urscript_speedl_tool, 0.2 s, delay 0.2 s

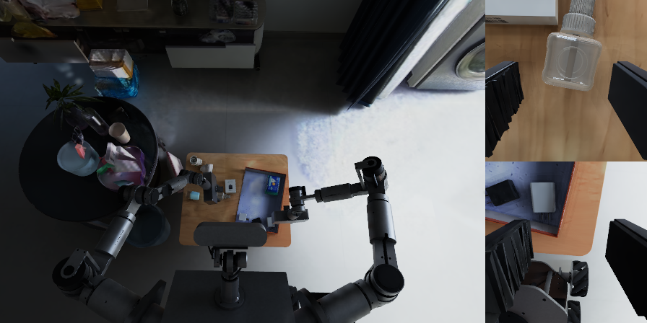R 214 1349 213, -2 100 2, 100 2 7, 52. L -114 1485 373, 20 98 2, 8 1 -100, 61. Camera 1529, 1 94 35, 100 -1 0

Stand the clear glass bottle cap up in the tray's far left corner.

speedl(in_tool([0.000, 0.000, 0.000, 0.00, 0.00, 0.00]), a=5) # right
rq_move(78) # right
speedl(in_tool([-0.005, 0.000, 0.042, 0.00, 0.00, 0.00]), a=5) # left
rq_move(38) # left
